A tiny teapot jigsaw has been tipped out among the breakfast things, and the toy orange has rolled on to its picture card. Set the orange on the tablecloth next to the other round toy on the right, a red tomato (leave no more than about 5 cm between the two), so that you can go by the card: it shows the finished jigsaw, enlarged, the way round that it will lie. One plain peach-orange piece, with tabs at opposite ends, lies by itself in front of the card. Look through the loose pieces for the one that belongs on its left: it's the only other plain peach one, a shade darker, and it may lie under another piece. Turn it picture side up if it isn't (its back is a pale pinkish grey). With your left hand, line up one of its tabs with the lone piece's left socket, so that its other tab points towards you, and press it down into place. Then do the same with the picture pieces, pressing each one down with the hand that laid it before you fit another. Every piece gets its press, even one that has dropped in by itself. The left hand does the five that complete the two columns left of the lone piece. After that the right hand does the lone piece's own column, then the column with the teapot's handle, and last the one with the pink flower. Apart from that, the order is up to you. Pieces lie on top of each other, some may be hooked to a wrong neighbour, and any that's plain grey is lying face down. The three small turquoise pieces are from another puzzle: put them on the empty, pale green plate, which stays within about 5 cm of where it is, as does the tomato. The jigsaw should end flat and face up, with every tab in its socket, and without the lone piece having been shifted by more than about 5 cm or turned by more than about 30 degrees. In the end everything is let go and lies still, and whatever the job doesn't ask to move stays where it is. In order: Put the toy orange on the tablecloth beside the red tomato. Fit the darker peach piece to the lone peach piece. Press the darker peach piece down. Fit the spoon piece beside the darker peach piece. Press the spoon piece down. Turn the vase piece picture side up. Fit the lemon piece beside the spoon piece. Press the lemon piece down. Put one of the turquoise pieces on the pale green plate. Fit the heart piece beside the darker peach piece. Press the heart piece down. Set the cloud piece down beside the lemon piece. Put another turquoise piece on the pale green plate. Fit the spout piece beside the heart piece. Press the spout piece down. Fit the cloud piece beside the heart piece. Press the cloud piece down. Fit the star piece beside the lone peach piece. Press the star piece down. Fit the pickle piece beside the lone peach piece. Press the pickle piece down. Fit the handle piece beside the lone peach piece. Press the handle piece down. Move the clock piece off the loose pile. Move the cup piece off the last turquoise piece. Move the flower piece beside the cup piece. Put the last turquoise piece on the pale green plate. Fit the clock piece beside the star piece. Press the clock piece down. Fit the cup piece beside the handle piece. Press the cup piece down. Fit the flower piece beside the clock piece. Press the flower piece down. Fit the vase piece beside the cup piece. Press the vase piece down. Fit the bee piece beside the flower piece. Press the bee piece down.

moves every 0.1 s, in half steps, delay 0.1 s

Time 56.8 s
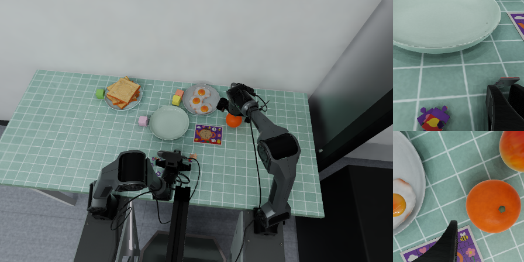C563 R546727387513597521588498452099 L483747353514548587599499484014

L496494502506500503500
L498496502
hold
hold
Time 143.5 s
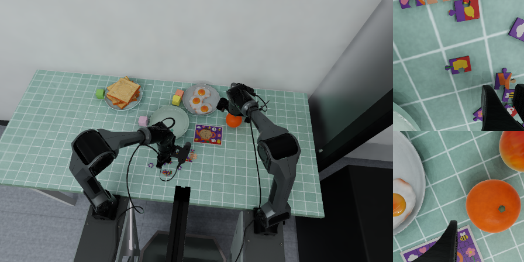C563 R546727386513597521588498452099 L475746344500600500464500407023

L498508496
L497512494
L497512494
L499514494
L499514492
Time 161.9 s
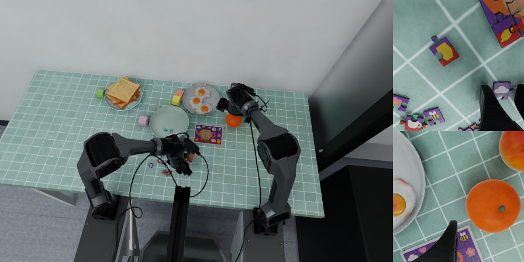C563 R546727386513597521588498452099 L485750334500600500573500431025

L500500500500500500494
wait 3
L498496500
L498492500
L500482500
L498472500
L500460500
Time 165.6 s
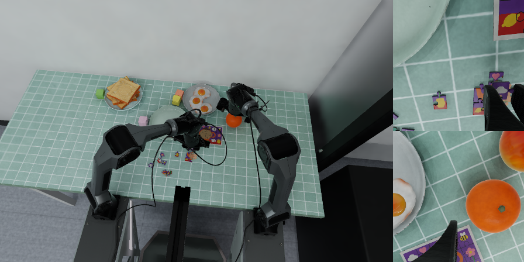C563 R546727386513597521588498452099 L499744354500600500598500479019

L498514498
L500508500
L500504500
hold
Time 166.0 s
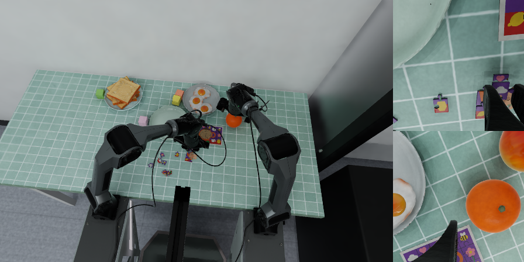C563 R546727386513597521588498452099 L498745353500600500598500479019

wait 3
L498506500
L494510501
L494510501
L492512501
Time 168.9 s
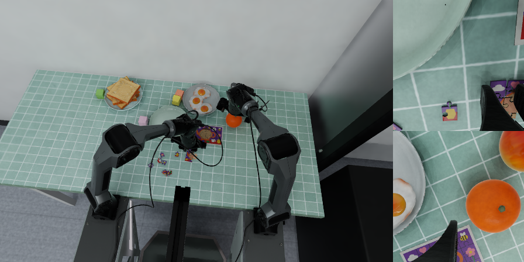C563 R546727386513597521588498452099 L496748354501600500598499480024

L498490498
L498490498
L498492500
L500494500
L500496502
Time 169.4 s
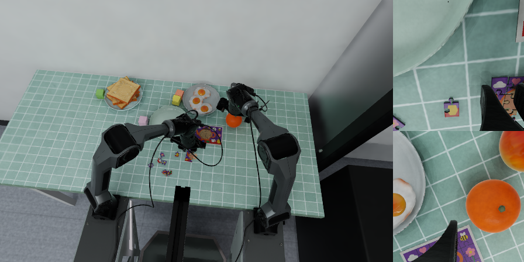C563 R546727386513597521588498452099 L495747354501600500598499480024

hold
hold
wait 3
L500504500500500500475
L500510500500500500475
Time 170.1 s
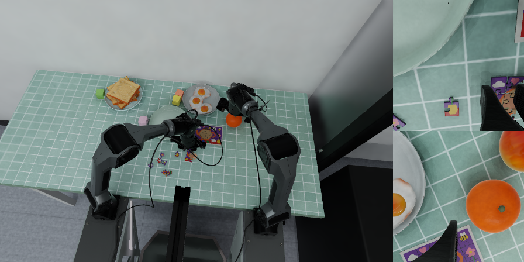C563 R546727386513597521588498452099 L495747354501600500598499480024

L500512500500500500488
L500516500
L498520498
L498524498
L498528498
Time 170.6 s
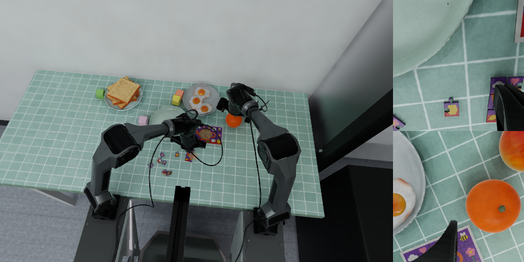C563 R546727386513597521588498452099 L495747354501600500598499480000

L496532496
L496536496
L496532496
L496526496
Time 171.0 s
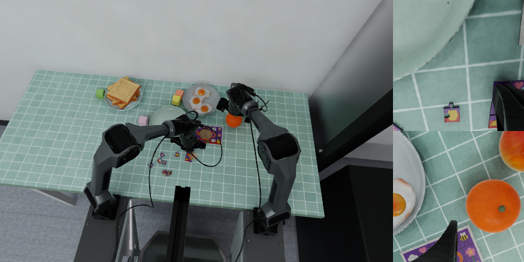C563 R546727386513597521588498452099 L495749354501600500598499480000

L496520496
L496520496
L496520496
L496520496
L496518496
L496518496
L498518496
L498518496
L496518496
L496518496
L496518496
L498518496
L496518496
L496518496
L498508498
L500498500
L500486500
L500476498
L511460491
L521444484
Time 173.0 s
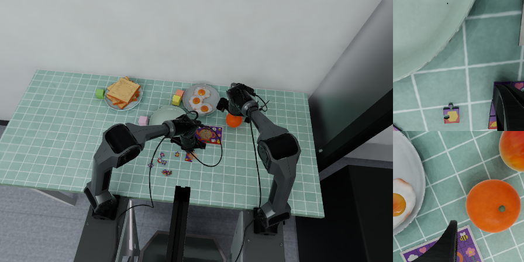C563 R546727386513597521588498452099 L495749354501600500598499480000

L519450486
L513466489
L505480493
L504486498
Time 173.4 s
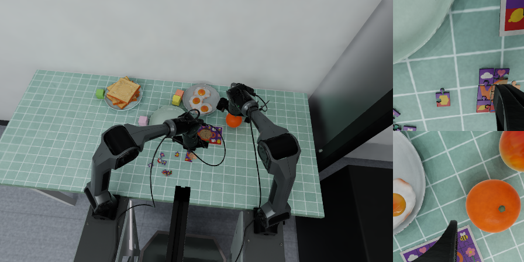C563 R546727386513597521588498452099 L497744353501600499598499480000

L504486498
L504486498
L502488498
L502492500
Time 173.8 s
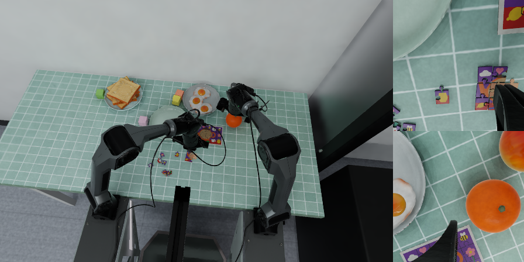C563 R546727386513597521588498452099 L498743352501600499598499480000

L500496500
hold
hold
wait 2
R487500489500494500460 L480486498502502498530
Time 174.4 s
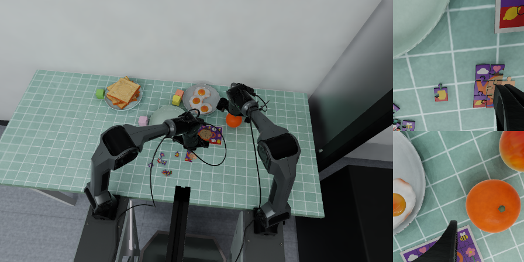C563 R546727386513597521588498452099 L498742352501600500598499480000

R476500480498490502460 L459470496506506495530
R458504464496480502460 L437464494505510493521
R443506455496474502460 L423468498505512493500
R433508448494470503471 L418474500507510493500
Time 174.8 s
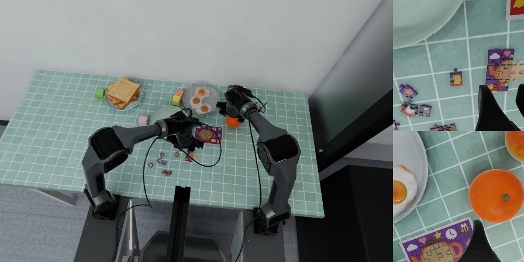C563 R543727384512597520589498455054 L493737350502600501598498478029

R427508449496470504487 L418480500509510493500
R433508454496472504500 L426484499507508491500
R435508454496472504500 L426486499509508491500
R433510452496472504500 L422488500511506491500
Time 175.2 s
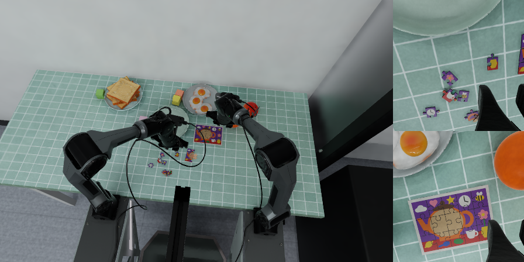C563 R533728375509598518595497470025 L479733350505600504596496473029

R431510449494470505500 L419488498511504491500
R426512445494468505500 L421492498513502493500
R426512443494468503500 L427494497513500493500
R424512443494468503500 L429496497513500493500
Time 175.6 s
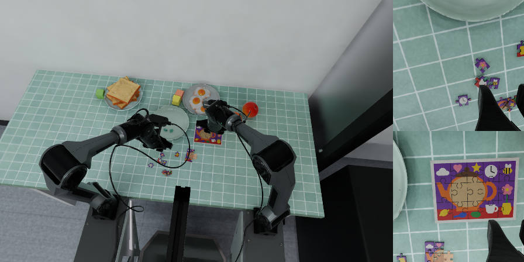C563 R521730366505599515599497488025 L464730349510599510595494470029

R446508459496476502500 L452498501510500495500
R446510459496476502500 L450498501512498495500
R441514454494474503500 L440500500516494494500
R434518446494470501500 L426500499518492494500
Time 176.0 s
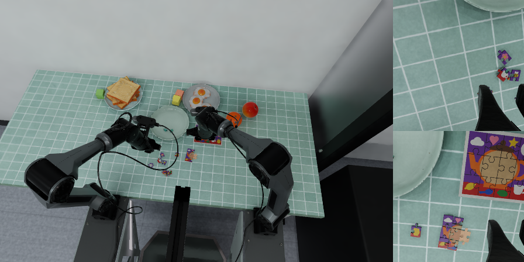C563 R512730359502599514600498503025 L454728348512598516595493471029

R445518455494476501500 L444502502514494497500
R445522455494476501500 L446502501514494497500
R439522454494474501500 L442504502516490498500
R431522449492470499500 L432506499518488500500
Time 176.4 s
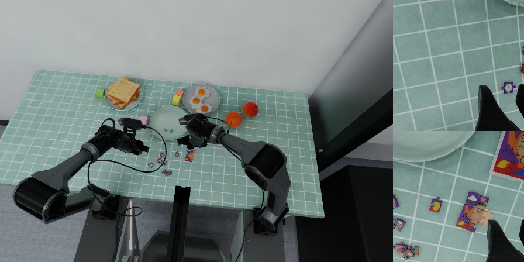C563 R504732352500599511599498515025 L444728347512597523596494474029

R442516462494478501500 L452506501512490501500
R444514459494478501500 L456506502510490501500
R441516454494476499500 L454508503510488501500
R437518450494472497500 L450510501510488503500
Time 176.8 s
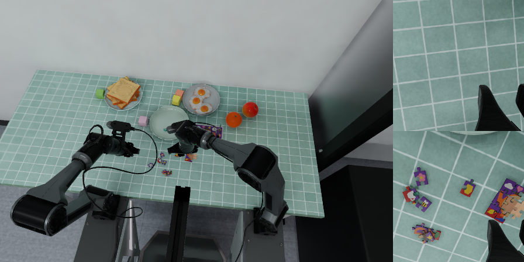C563 R493735344499600509595499530025 L434729346509595531598497480029

R432520442492470497500 L450516501506488503500
R430522441492468497500 L452522501502486504500
R441520448492472497500 L458522502500488504500
R445520451494474497500 L476516502500492502500
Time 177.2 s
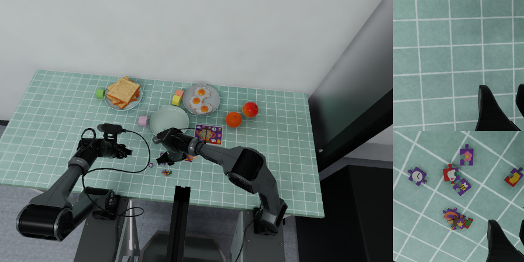C563 R483737336499600505589499546025 L426731345505594533599499487029

R453518456493478495500 L488510505
R458516464494482497500 L496508504
R465514467494484497500 L498508504
R471514473496486496500 L500508504
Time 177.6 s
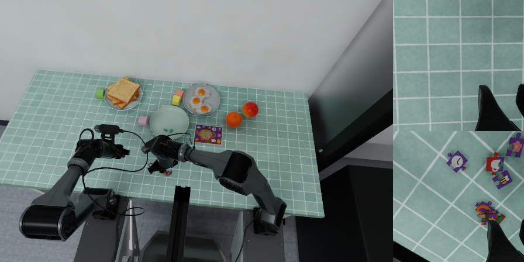C563 R475739330500600503583498556025 L424731345503594534599500489029

R478514476496488496500 L500508502
R484512481498492498500 L500506502
R495514490 L500504500
R502516496
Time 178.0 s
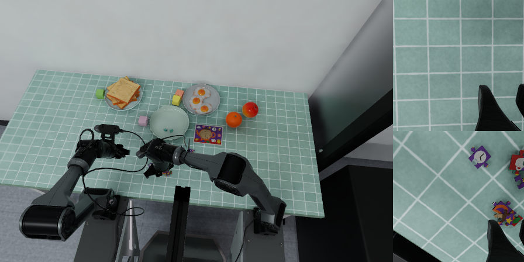C563 R472741327501600502580498560025 L424732346503594535599500490029

R504518498
R508522497
R508524497
R504520498
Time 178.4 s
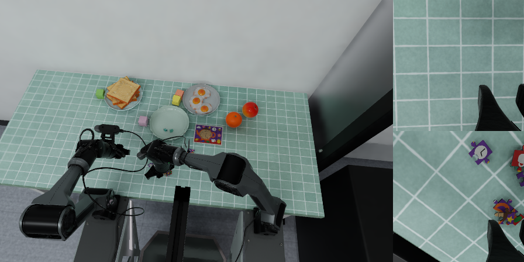C563 R473742326502600501579497561025 L424732346503594534599500490029

R502512500
R498508500
R498506500
R498506500
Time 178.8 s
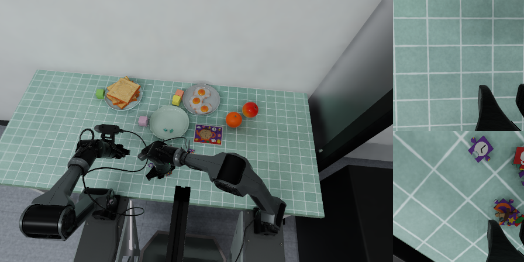C563 R473743326502600501579497561025 L424732346503594534599500490029

R498506500
R500506500
R500506500
hold
hold
